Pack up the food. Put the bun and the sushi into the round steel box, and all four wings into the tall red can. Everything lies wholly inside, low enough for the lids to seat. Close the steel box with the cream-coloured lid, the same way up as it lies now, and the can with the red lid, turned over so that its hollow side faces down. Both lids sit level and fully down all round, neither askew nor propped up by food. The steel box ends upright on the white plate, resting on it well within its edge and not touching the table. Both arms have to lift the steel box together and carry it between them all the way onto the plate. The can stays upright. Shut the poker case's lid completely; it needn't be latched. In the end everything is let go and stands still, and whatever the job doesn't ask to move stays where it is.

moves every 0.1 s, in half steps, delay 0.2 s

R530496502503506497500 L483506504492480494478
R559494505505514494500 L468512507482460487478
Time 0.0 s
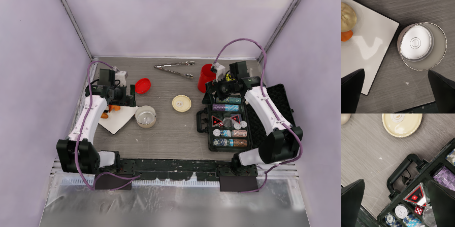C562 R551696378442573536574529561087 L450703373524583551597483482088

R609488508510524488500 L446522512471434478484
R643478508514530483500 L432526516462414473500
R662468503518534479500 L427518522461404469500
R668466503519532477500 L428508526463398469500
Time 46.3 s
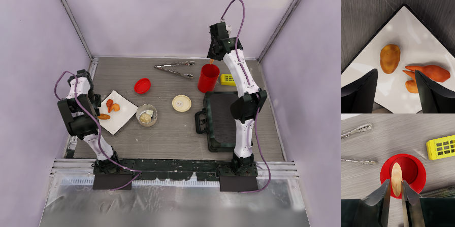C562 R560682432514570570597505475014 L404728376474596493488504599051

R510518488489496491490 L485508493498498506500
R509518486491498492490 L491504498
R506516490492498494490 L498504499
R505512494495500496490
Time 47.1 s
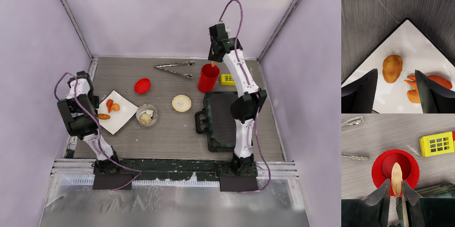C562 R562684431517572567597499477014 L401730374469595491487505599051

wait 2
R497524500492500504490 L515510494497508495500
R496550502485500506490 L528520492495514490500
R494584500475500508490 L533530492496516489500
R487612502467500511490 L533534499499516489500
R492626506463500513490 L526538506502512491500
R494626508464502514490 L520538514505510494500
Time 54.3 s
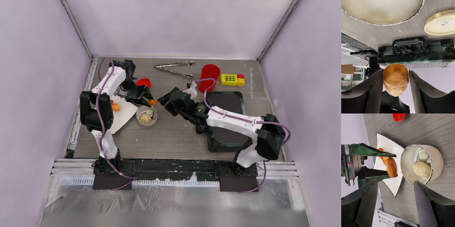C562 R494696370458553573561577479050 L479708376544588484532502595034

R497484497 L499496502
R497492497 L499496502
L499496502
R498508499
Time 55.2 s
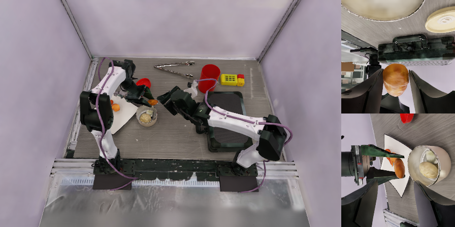C562 R494693370456550575557580481050 L479707375545588483532502595034

R498506499
R498506499 L499504502
R500506500 L499504502
R496514505504498514500
R495522509508494531500
R487524515509494536500
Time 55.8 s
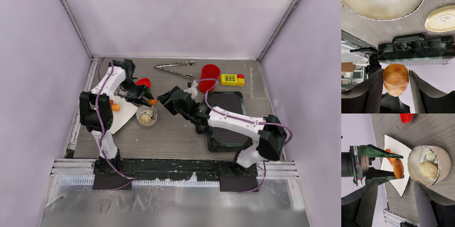C562 R494693370456549575557580481050 L479707375545588484532501595034

R473498522510494540500
R456462531513496537500
R447468529511496527500
R452494525506498515500
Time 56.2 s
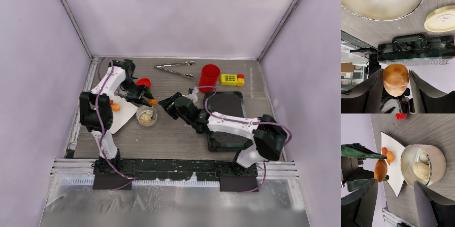C562 R494702370450544575550585483050 L479707376545588484532501595034

R457500524502498510500
R466486521502500510500
R473470519504500511500
R480468514504500511500
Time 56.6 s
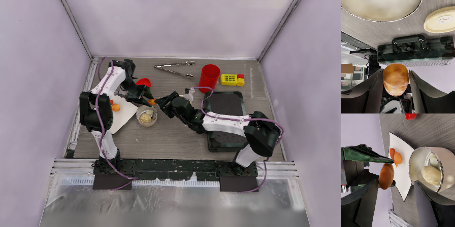C562 R489704373448541575546587485050 L479707376545588485532500595034

R483470511502500510500
R485472511502500510500
R485474511502500510500
R487478510502498507500
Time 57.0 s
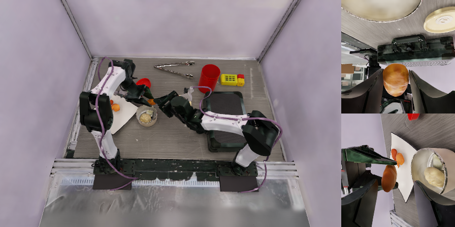C562 R488703373448540576545588485050 L479707376545588485532500595034

R492488506
R496498502
hold
hold
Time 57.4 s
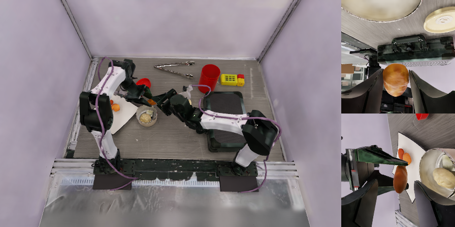C562 R486700374446537576542590486050 L479707376545588485532500595034

hold
hold
hold
R503502503
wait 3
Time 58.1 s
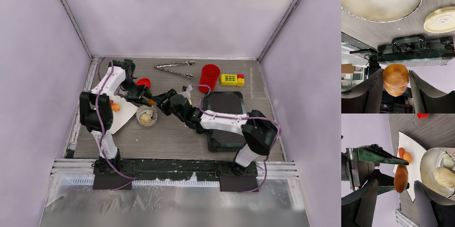C562 R485700374445537575542590487050 L479707376545588485532500595034

hold
hold
R500502500500500500460
R500502500500500500460
R500502500500500500468
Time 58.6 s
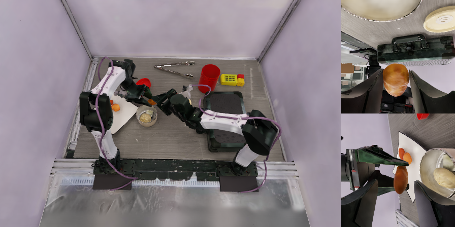C562 R486700375445537575542590486044 L479707376545588485532500595034

R497494500502500504490
R497494500502500504490
R497494500500500503490
R497494500 L500500500500500500516
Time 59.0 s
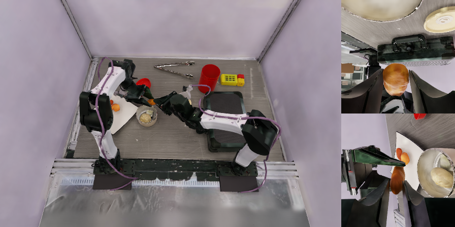C562 R486701374446538575543589486017 L479707376545588485532500595034

R497494500 L500500500500500500516
R497494500 L500500500500500500515
hold
R503506497
